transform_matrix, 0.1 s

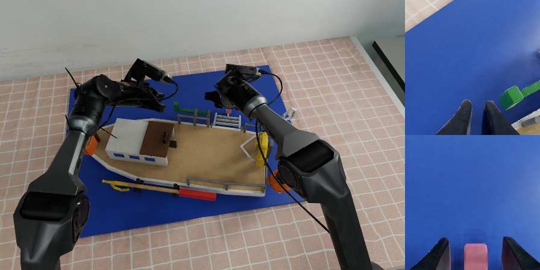R 560 -169 60, 43 -16 -89, -34 -94 1, 35. L 558 43 142, 43 -55 -72, -76 -65 4, 7. Camera 14 24 779, 53 -10 -84, -19 -98 0
right matrix: 0.836 -0.336 0.433 0.560 -0.295 -0.942 -0.162 -0.169 0.462 0.008 -0.887 0.060; gripper: 0.035
left matrix: 0.485 -0.763 0.429 0.558 -0.533 -0.646 -0.547 0.043 0.694 0.037 -0.719 0.142; gripper: 0.007

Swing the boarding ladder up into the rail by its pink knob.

right matrix: 0.844 -0.329 0.424 0.561 -0.295 -0.944 -0.146 -0.168 0.448 -0.002 -0.894 0.045; gripper: 0.036
left matrix: 0.445 -0.825 0.347 0.558 -0.564 -0.560 -0.607 0.042 0.696 0.075 -0.715 0.119; gripper: 0.000
